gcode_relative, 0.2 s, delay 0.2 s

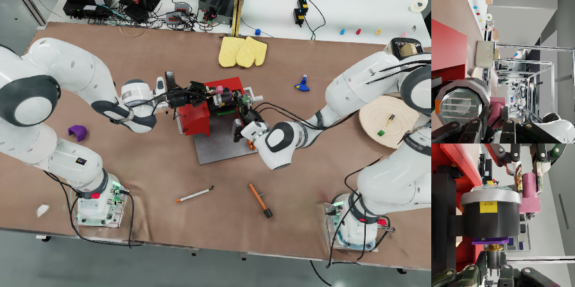R 376 -15 236, 87 49 -3, 3 2 100, 18. L 349 84 285, 30 -95 -1, 6 1 100, 18. Camera -283 28 1110, 44 3 -90, 9 -100 1

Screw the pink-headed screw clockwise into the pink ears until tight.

T1 G91 G1 X-1.2 Y2.9 Z-0.2 A0.1 B-0.4 C-0.2 S0.0
T2 G91 G1 X0.0 Y0.0 Z0.0 A0.0 B0.0 C0.0 S0.1
